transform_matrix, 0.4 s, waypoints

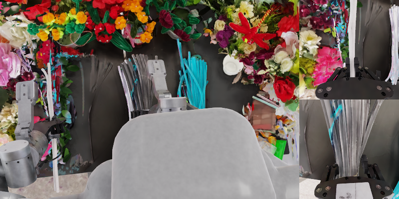R 250 35 91, 23 23 -95, 2 -97 -23, 41. L 238 267 179, 48 -10 -87, 1 -99 12, 8. Camera 34 44 1329, 20 -2 -98, -10 -100 0
right matrix: 0.974 0.022 0.226 0.250 -0.031 -0.973 0.228 0.035 0.225 -0.229 -0.947 0.091; gripper: 0.041
left matrix: 0.877 0.010 0.480 0.238 0.065 -0.993 -0.098 0.267 0.475 0.117 -0.872 0.179; gripper: 0.008

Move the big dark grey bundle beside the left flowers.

right matrix: 0.977 0.052 0.208 0.244 -0.011 -0.956 0.294 0.139 0.214 -0.290 -0.933 0.085; gripper: 0.000
left gripper: 0.000
